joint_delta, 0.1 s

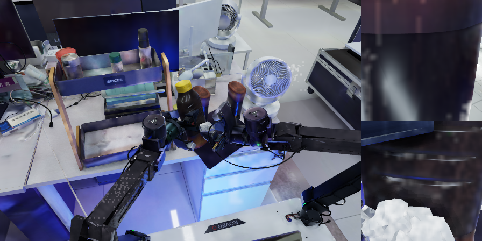R joints 58 69 58 -8 13 4, 249 17 282, 68 66 -32, 70 -72 0, 44. L joints -32 62 48 15 18 161, 301 64 329, 65 -76 -1, 71 61 -35, 56. Camera -286 236 867, 71 -17 -69, -24 -97 0

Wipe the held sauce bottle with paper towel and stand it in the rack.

R525434506420526509456 L503501501499469504460
